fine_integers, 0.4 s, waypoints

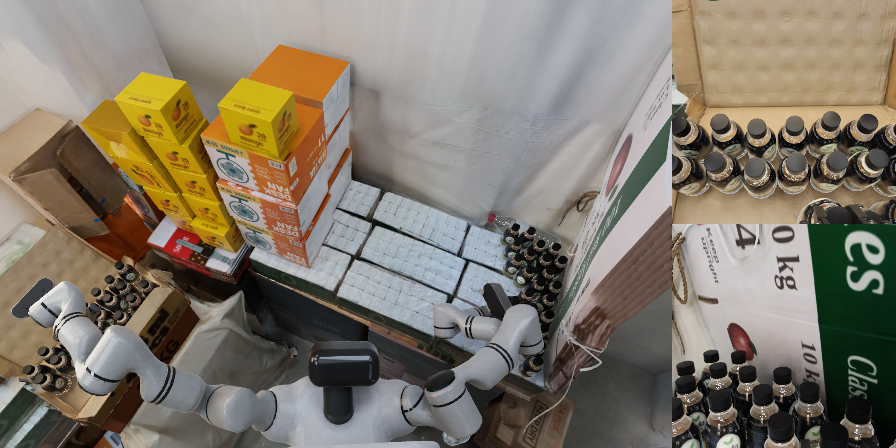R 292 -573 106, 24 -89 -39, -97 -26 0, 46. L 245 668 247, 23 34 -91, 86 -50 3, 24. Camera -141 -12 1303, 54 1 -84, -3 -100 -2
29223,-57306,10568,17208,-13240,11473,4611,24522,66842,24651,-25167,-14608,-5589,2432

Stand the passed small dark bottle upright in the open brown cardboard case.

29582,-58886,8933,17233,-13207,11452,4538,24442,66867,18628,-25139,-14665,-5561,51
